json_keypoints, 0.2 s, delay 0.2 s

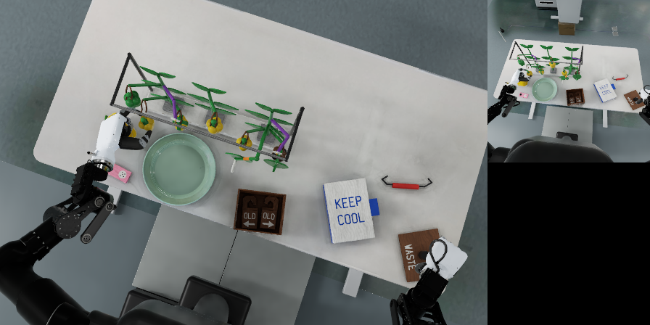R 402 -480 57, 7 16 -98, 90 -43 0, 71, tips -27 103 191, -28 191 205, -38 125 157, -59 130 148, -79 136 140. L 464 329 134, 58 -64 -50, 74 68 0, 40, tips 9 110 197, 11 183 203, 23 127 151, 45 133 146, 66 138 140. Camera 279 -9 1560, 12 5 -99, 35 -94 0
{"right": {"points": [393.6, -499.6, 175.0, 361.3, -460.6, 57.1, 443.7, -499.7, 56.9], "thumb": [-27.4, 102.9, 190.8], "index": [-28.4, 191.1, 205.2], "middle": [-38.2, 124.8, 157.0], "ring": [-58.6, 130.3, 148.2], "little": [-78.9, 136.2, 139.9]}, "left": {"points": [394.0, 406.0, 194.0, 486.0, 349.7, 133.4, 442.0, 309.2, 133.7], "thumb": [9.3, 109.8, 196.7], "index": [11.0, 183.5, 202.9], "middle": [22.9, 127.2, 150.7], "ring": [44.6, 133.0, 145.6], "little": [65.9, 137.7, 140.3]}}

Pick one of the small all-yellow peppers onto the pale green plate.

{"right": {"points": [393.6, -499.6, 175.0, 359.6, -459.8, 57.1, 445.4, -500.6, 56.8], "thumb": [-27.4, 103.1, 190.8], "index": [-28.6, 190.4, 205.4]}, "left": {"points": [387.3, 404.2, 194.5, 472.6, 341.7, 134.2, 442.8, 314.2, 134.3], "thumb": [9.3, 109.7, 196.7], "index": [11.0, 183.6, 202.9]}}
